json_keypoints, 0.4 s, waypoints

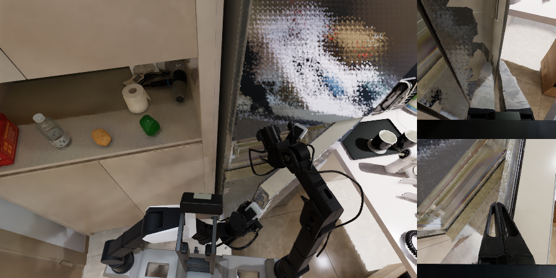R 350 -296 362, 62 -46 -64, -60 -80 -1, 0. L 171 -213 214, 62 -74 -26, -77 -64 -1, 9. Camera -94 -30 1048, 57 4 -82, 6 -100 -1
{"right": {"points": [276.0, -240.5, 439.0, 355.9, -287.7, 362.2, 343.8, -303.6, 362.1]}, "left": {"points": [96.7, -124.2, 245.6, 159.9, -222.3, 213.9, 182.1, -203.8, 214.1]}}

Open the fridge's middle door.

{"right": {"points": [276.1, -240.3, 439.0, 356.0, -287.5, 362.2, 343.9, -303.4, 362.1]}, "left": {"points": [94.8, -127.4, 246.3, 159.3, -224.0, 214.7, 174.9, -211.5, 214.8]}}
